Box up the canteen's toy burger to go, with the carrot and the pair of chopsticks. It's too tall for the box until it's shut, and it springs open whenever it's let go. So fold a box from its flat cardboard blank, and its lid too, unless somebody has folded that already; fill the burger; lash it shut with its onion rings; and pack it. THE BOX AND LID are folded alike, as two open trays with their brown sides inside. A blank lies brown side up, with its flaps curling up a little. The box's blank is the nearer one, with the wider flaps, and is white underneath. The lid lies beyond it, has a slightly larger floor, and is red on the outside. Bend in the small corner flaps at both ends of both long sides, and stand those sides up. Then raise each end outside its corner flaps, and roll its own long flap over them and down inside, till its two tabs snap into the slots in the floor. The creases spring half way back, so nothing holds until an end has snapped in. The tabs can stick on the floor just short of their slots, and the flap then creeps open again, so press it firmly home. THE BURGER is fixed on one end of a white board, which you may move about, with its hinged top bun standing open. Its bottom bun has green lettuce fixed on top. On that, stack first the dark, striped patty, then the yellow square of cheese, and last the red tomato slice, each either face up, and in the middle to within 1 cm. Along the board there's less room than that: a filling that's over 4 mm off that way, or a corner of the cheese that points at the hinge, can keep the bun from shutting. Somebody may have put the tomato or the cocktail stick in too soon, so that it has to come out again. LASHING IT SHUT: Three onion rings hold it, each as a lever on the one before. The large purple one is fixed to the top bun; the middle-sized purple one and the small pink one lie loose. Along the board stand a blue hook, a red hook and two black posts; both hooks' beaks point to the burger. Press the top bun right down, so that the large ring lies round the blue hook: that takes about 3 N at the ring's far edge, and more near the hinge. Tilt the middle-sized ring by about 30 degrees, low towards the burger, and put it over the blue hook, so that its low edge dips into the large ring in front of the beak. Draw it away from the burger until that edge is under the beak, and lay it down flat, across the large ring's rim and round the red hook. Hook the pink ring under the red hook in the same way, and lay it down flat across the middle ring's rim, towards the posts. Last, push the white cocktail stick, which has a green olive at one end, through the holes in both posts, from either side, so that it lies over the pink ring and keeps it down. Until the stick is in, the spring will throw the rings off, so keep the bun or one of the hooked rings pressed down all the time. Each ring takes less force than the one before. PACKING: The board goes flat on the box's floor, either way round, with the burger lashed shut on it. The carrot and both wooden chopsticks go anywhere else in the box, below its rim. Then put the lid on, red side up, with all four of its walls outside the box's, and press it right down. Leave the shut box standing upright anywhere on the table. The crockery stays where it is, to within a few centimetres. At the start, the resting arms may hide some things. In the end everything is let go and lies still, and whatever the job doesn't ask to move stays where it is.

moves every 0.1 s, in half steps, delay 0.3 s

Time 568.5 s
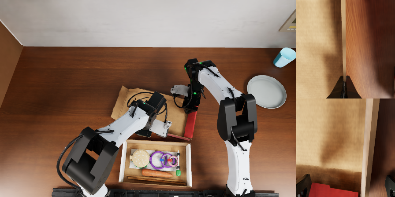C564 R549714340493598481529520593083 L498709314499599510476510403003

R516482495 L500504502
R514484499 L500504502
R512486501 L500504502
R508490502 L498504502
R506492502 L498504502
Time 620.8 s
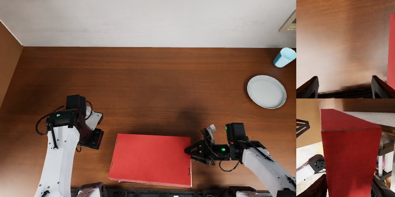C564 R535689282408539503538590480047 L447686294498600501598502482058

R510494501500496502490
R520494503502494502490
R527494508510490499490
R529498510518488499490
R523500511522488497490
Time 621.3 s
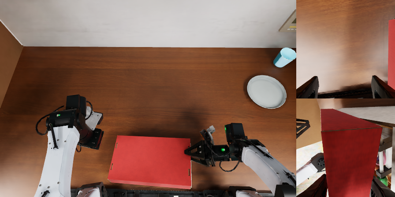C564 R536689280407537499536589472047 L447686294498600501598502482058

R516508507532488496490
R512514505538490494490
R512516501532492494490
R510520497530494494490
R510524491530496494490
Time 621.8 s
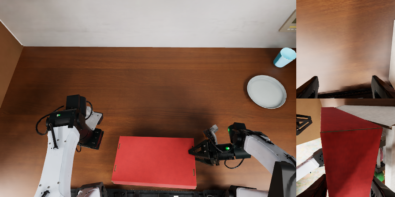C564 R539689280406535497535591480046 L447686294498600501598502482058

R510522491526496495490
R510512493518498495490
R508508498514498495490
R508506498510498495490
R508506498510498495490
